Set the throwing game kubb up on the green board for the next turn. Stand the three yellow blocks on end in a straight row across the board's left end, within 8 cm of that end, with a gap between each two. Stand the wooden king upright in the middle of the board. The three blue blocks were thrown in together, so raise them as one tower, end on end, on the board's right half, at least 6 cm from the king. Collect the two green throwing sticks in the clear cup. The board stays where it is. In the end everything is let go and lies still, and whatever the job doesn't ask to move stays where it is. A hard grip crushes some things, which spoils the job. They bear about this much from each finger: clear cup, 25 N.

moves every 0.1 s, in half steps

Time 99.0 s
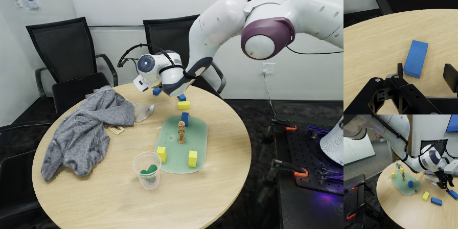C540 R476648488502572569598513483061e563542393

R494504509507500501500
R496506504
R497504503
hold
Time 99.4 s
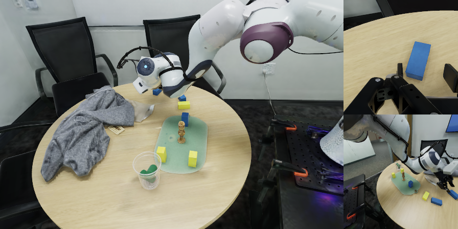C540 R475649489502570571598514483061e563545393

hold
hold
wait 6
R500510508e502516507
R499534527500502500500e509558520
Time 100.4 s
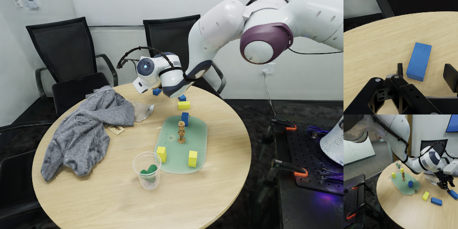C540 R475649489502570572598514483061e563546394

R499560547e517600534
R498568548e522614538
R493558535e520596531
R489540520
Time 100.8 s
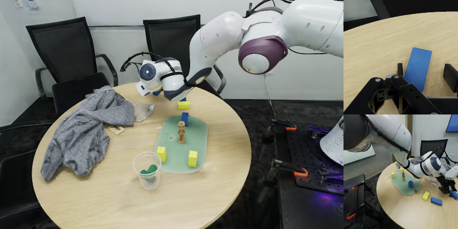C540 R477656495503568573597514482061e564555397

R485518507
R483508500494498500500
R486504497493498499500
R491506497493498499500
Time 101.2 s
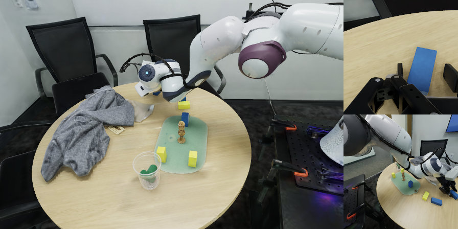C540 R475657496503568573597515482061e565558398

R496508499494498500500
R499508501
R500508500
R499504499
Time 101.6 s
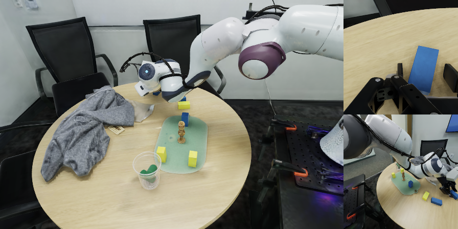C540 R475658496503570572597514482061e566560398

hold
hold
hold
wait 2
R500498500500500500460
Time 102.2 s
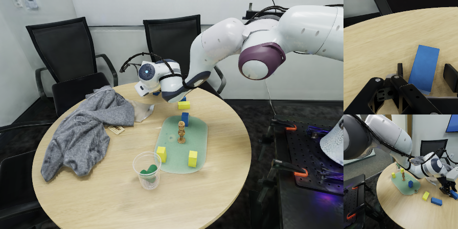C540 R475658496503570571597514482059e566560398

R500498500500500500460
R500498500500500500460
R500498500500500500460
R500498500500500500463
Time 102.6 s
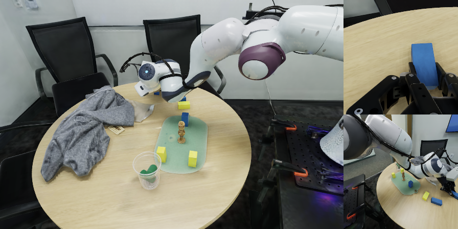C540 R475658496503570571597514482030e566560398

R501498499500500500470
R501460496497500500471
R503420494493500502471
R515396473484500502490
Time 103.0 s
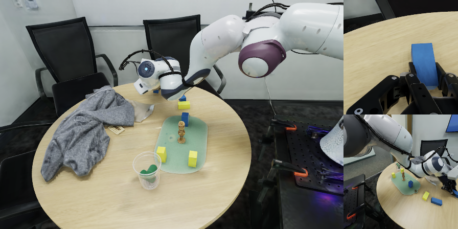C540 R474653497501570571597515483030e566556398

R530388449475500503490
R548406422462500505490
R562428402451500505490
R560458416459500502490
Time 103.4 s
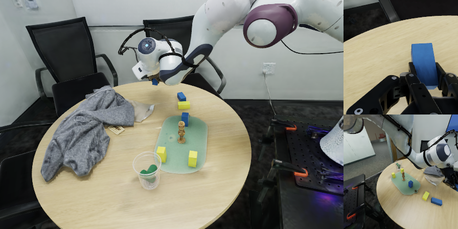C540 R474640492499578562597517480030e566538398

R562468413458498503490
R562476407453496505490
R564478400448496508490
R565474399445496508490
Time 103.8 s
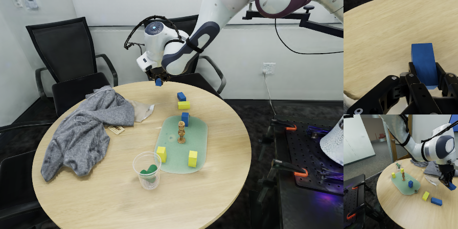C540 R481637480496591541596514477030e573522402

R565470401445494508490
R564472400446494506490
R565476399448494505490
R566480397448494502490
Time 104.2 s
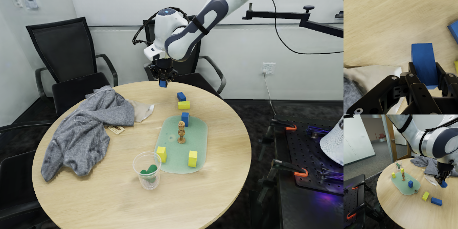C540 R486633469490598514596514475030e583513409

R566482397446492501490
R565484399446492501490
R564484403448490502490
R564486403448490502490
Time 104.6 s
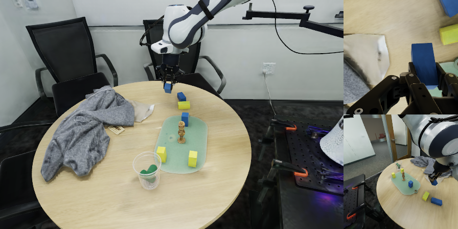C540 R493632456486598487596510474030e592509414

R562490402448490502490
R562490402448490502490
R561494400448490502490
R559496399446488501490
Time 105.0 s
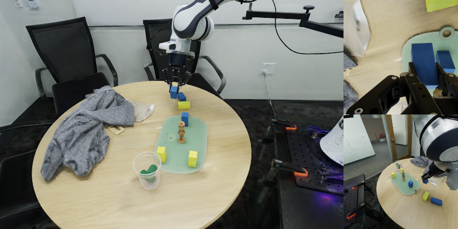C540 R499630446485592464597506476030e598509418

R555502403451490502490
R548506413456490502490
R541508423463492501490
R534508439472492500490
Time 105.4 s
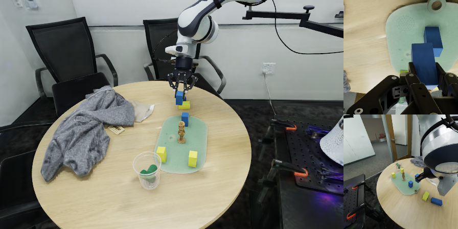C540 R505630434485581443598503478030e603511423

R529508447476494499490
R526508453482494499490
R525508457483494497490
R525506460484494499490
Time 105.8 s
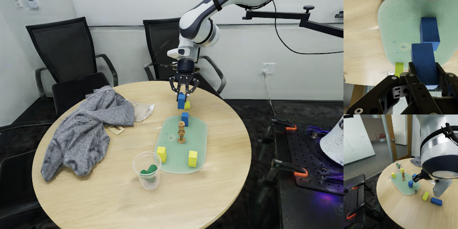C540 R507631430485576437598502480030e604513425

R525506463484494499490
R525506466484496499490
R526506467486496497490
R524506470487496499490
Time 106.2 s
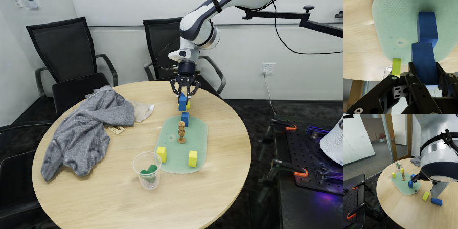C540 R508632427485573433598502480030e605515426

R521504473491496497490
R519500477491496497490
R518500479494496497490
R517498480494496497490
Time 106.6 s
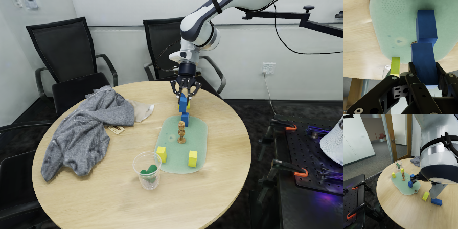C540 R509632426485571432598502481030e605515427

R517498483494496497490
R515500484
R511500491
R507502496
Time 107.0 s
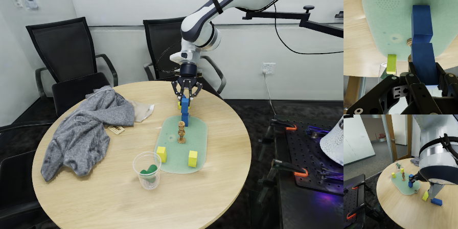C540 R510632424487570430598500482030e606515427

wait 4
R500506500500502497490
R500512500
R500518500498504493490
R500524500497506492490
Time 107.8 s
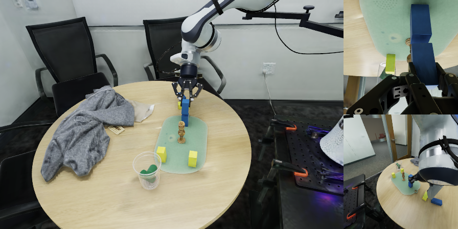C540 R511633423487569429598500482030e606516427

R499526501498506490490
R497522506498506490490
R496516510500506492490
R493512513501506493490
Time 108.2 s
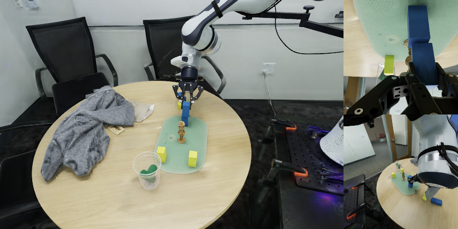C540 R511635422488568428598498481030e606518428

R493508513504504493490
R493506513504504493490
R493506513504504493490
R495508511503504494490
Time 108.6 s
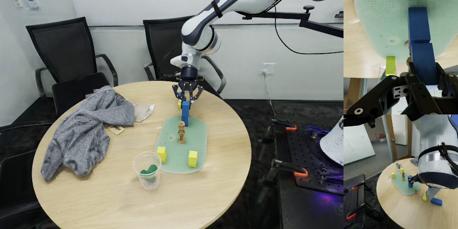C540 R511635422487568428598497480030e605518428

R496508507
R497506503
hold
hold
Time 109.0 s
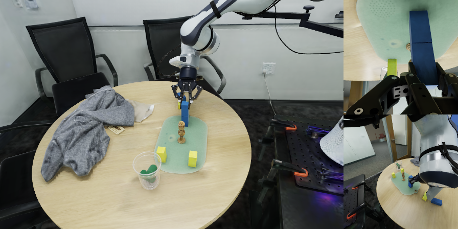C540 R510636423488569429598495479030e604518427

hold
hold
hold
R503500500500498500531
R503502500500498500531
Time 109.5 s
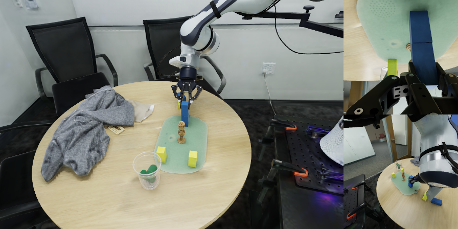C540 R510636423488569429598495479034e604518427

R503502500500498500531
R501500499500500500522
R500498500500500500513
hold
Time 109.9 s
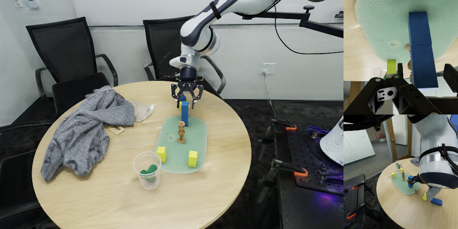C540 R511637423488569429598495479060e604518427

hold
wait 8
R502450510
R503402520
R505392535508496500500
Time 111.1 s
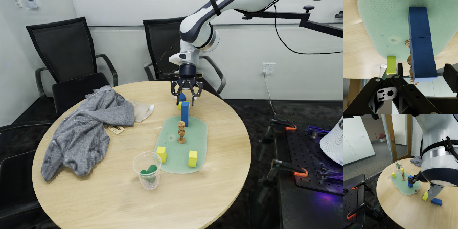C540 R510633424489569428598495480060e604517427

R506400548517496497500
R509442559531490494500
R511478563541486492500
R508506564548484491500
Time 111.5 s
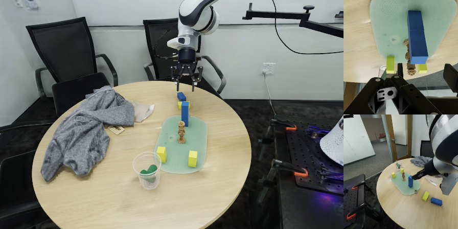C540 R511621434494579439599496486060e605509423

R502520566552482492500
R498528568555482495500
R498528568555482498500
R501528565554484499500
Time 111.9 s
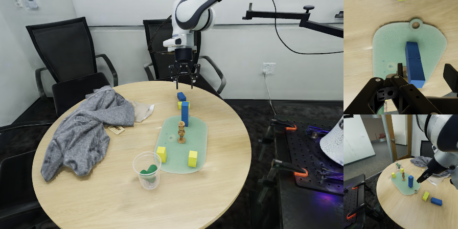C540 R511624444502592461600496495060e601506418

R504530562555484501500
R508530558555482503500
R511530555555482503500
R512530551555480506500
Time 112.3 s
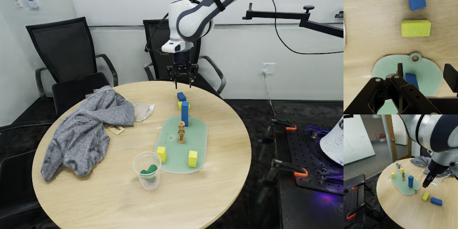C540 R510629453504599484600496503060e598504415

R513530546554480508500
R512532542552480509500
R512534539551480511500
R510538535551480513500
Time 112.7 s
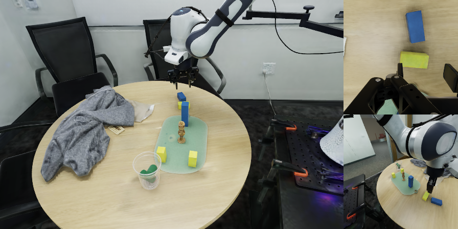C540 R510635463501599516599496515060e594502410

R510540532548480516500
R510544524545480516500
R507542515537482516500
R504540504530486515500
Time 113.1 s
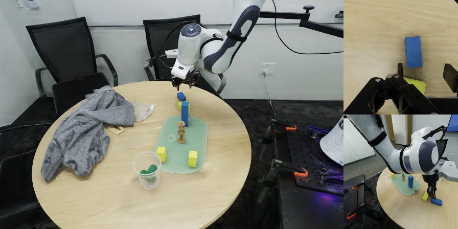C540 R511639470494592539597496524060e589503405

R500540497520488514500
R500540492516490513500
R498538490510492510500
R497538492507494510500
